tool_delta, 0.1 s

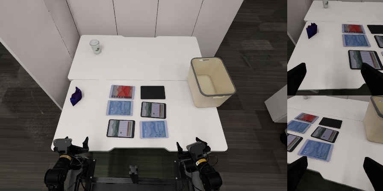R 248 831 247, -19 50 84, 97 -2 23, 100. L -332 839 261, 2 52 85, 100 -1 -2, 100. Camera 1096, 2 84 54, 100 -2 0

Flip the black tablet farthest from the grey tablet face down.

R498493511503501497492 L498504509497495500500
